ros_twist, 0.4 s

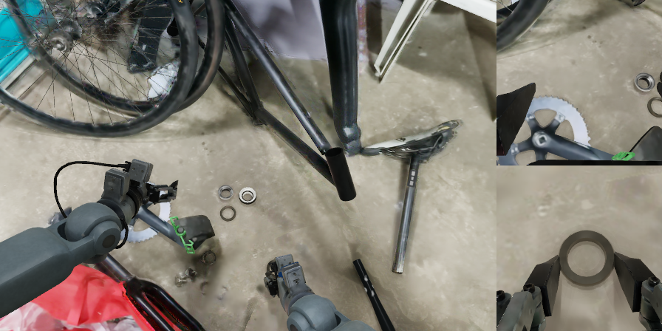R 419 -108 11, 55 20 -81, 34 -94 -1, 47. L 584 193 220, 72 -19 -67, -26 -97 0, 101. Camera 100 -45 1196, 47 2 -88, 4 -100 0

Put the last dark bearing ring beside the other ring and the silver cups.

right_twist: {linear: {x: 0.087, y: 0.051, z: 0.142}, angular: {x: -0.01, y: -0.02, z: 0.04}}
right_gripper: {position: 0.001}
left_twist: {linear: {x: 0.000, y: 0.000, z: 0.000}, angular: {x: 0.00, y: 0.00, z: 0.00}}
left_gripper: {position: 0.101}
